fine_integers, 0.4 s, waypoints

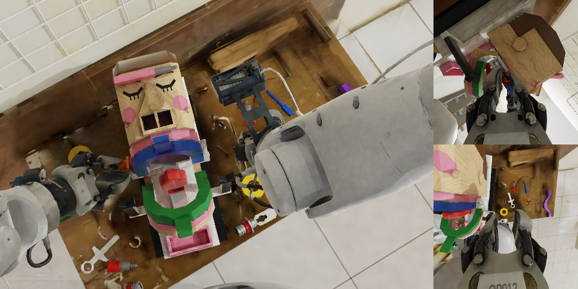R 395 -119 267, 46 5 -88, 16 -99 3, 32. L 412 103 215, 36 -69 -62, 85 -3 53, 14. Camera 175 1 1114, 25 -6 -97, -25 -97 0
39500,-11931,26728,-30290,-2476,-7522,3151,41155,10338,21457,17800,13775,-1898,1418

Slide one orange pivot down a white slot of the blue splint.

39500,-11929,26719,-30301,-2455,-7525,3227,40744,10069,21752,17921,13851,-1936,0
